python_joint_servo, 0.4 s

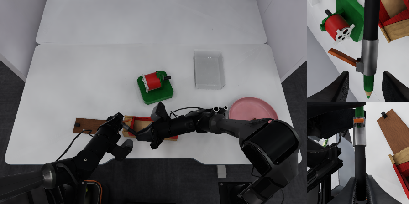R joints 36 107 -43 -82 -53 77, 195 44 138, -12 90 -43, 77 -19 -61, 11. L joints -60 72 -24 83 36 2, 238 126 174, 77 -22 -60, -40 57 -72, 39. Camera -4 -4 876, 41 0 -91, 0 -100 0
right.servo_j([0.629, 1.859, -0.754, -1.422, -0.924, 1.337])
right.gripper.move(0.011)
left.servo_j([-1.044, 1.256, -0.425, 1.447, 0.626, 0.037])
left.gripper.move(0.039)

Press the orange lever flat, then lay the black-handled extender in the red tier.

right.servo_j([0.623, 1.860, -0.754, -1.424, -0.925, 1.335])
right.gripper.move(0.000)
left.servo_j([-1.093, 1.286, -0.437, 1.436, 0.658, 0.010])
left.gripper.move(0.059)
